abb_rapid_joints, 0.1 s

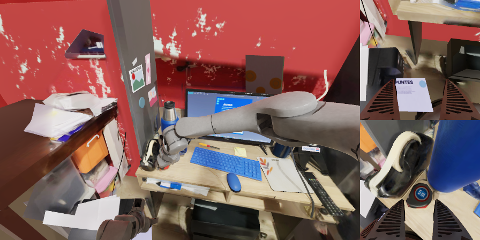R joints 34 -9 -113 -77 131 -23 -44, 582 116 34, 41 20 -89, 44 -90 0, 74. L joints 68 0 1 -101 1 55 0, 421 219 -203, 47 -1 -88, -2 -100 0, 119. Base. Camera 48 25 657, 85 1 -53, 1 -100 -1
T_ROB_R: MoveAbsJ [34.0,-8.7,-113.1,-77.4,131.4,-23.2,-43.5], vmax, fine, tool0;
T_ROB_R: g_MoveTo 73.8;
T_ROB_L: MoveAbsJ [67.7,-0.1,1.1,-100.9,0.8,55.0,-0.3], vmax, fine, tool0;
T_ROB_L: g_MoveTo 118.9;
Set_base [0.0,0.0,0.0];

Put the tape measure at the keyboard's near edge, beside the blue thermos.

T_ROB_R: MoveAbsJ [33.8,-8.3,-113.2,-76.6,131.4,-23.2,-43.2], vmax, fine, tool0;
T_ROB_R: g_MoveTo 75.2;
